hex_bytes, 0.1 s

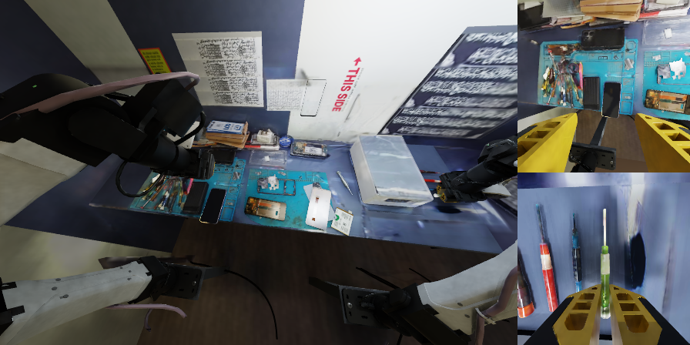R 640 521 204, 24 97 0, -13 3 -99, 6. L -192 306 215, -11 90 41, 99 15 -8, 66. Camera 554, -5 85 53, 100 5 0

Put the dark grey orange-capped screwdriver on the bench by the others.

7F780481C800800800FFF800800800800800800477
